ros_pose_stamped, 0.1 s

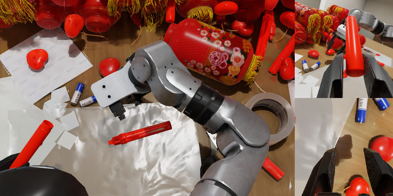R 294 -84 51, 9 38 -92, 92 32 22, 35. L 166 103 151, 49 -86 16, -85 -43 32, 20. Camera 42 -97 751, 31 -5 -95, -18 -98 -1
right_pose: {position: {x: 0.2942, y: -0.0843, z: 0.0513}, orientation: {x: -0.554, y: -0.808, z: -0.186, w: 0.071}}
right_gripper: {position: 0.0345}
left_pose: {position: {x: 0.1664, y: 0.1032, z: 0.1514}, orientation: {x: 0.608, y: -0.228, z: 0.586, w: 0.485}}
left_gripper: {position: 0.0201}

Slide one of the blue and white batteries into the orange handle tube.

right_pose: {position: {x: 0.2991, y: -0.0703, z: 0.0548}, orientation: {x: -0.568, y: -0.792, z: -0.202, w: 0.094}}
right_gripper: {position: 0.0359}
left_pose: {position: {x: 0.1662, y: 0.1028, z: 0.1507}, orientation: {x: 0.609, y: -0.228, z: 0.585, w: 0.485}}
left_gripper: {position: 0.0000}
